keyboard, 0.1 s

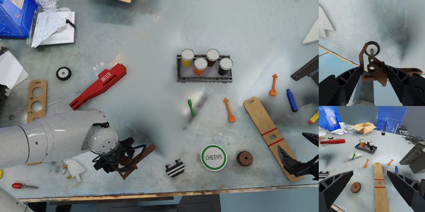R 408 782 160, -34 58 74, 90 -3 44, 89. L -128 927 126, 16 97 -20, 78 0 63, 62. Camera 1026, 0 94 34, 100 0 0

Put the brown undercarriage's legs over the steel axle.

L> f3 x41
